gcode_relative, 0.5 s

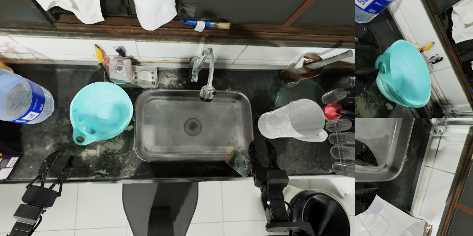R 313 -368 174, 85 -15 -51, 1 -95 30, 37. L 279 329 184, 88 -22 -42, -37 -87 -33, 32. Camera 299 5 856, 16 -9 -98, -2 -100 9

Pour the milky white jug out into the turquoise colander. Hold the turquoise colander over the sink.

T1 G91 G1 X0.6 Y-32.3 Z-30.7 A-11.2 B-11.5 C-5.9 S35.4
T2 G91 G1 X3.3 Y0.9 Z-11.2 A14.0 B-10.6 C-9.1 S31.4
